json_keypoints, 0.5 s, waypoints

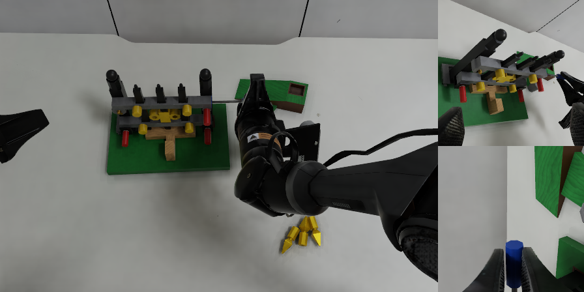R 397 -68 120, 88 3 -48, -47 -2 -88, 10. L 274 237 250, 71 -55 -44, -16 -73 66, 68. Camera 11 -14 700, 47 0 -89, 1 -100 0
{"right": {"points": [291.5, -71.0, 176.8, 404.3, -67.7, 133.0, 389.9, -68.2, 106.4]}, "left": {"points": [188.6, 303.2, 302.5, 267.3, 205.2, 279.5, 281.0, 269.7, 220.8]}}

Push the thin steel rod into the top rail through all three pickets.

{"right": {"points": [291.3, -56.4, 178.5, 401.7, -53.9, 130.5, 392.3, -54.1, 112.9]}, "left": {"points": [187.4, 301.7, 302.8, 266.5, 203.8, 279.5, 280.5, 269.3, 221.1]}}
